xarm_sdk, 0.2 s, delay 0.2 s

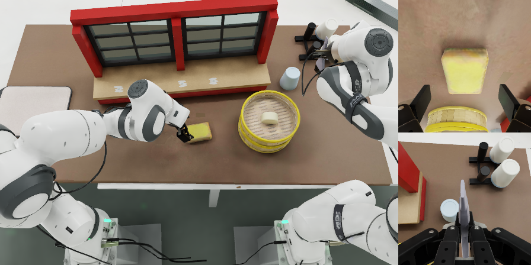R 531 -451 268, 58 1 -81, 4 -100 2, 11. L 339 24 69, 7 -40 -91, 98 20 -1, 88. Camera -175 -22 1135, 42 1 -91, 0 -100 -1
right.set_servo_cartesian([531.1, -450.9, 268.3, 178.5, -35.7, 3.2])
right.set_gripper_position(102)
left.set_servo_cartesian([339.3, 24.3, 69.4, -179.1, 24.0, 101.7])
left.set_gripper_position(850)

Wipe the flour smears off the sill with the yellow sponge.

right.set_servo_cartesian([531.7, -445.8, 275.1, 180.4, -35.8, 3.6])
right.set_gripper_position(4)
left.set_servo_cartesian([338.9, 20.4, 75.4, -180.2, 25.0, 101.0])
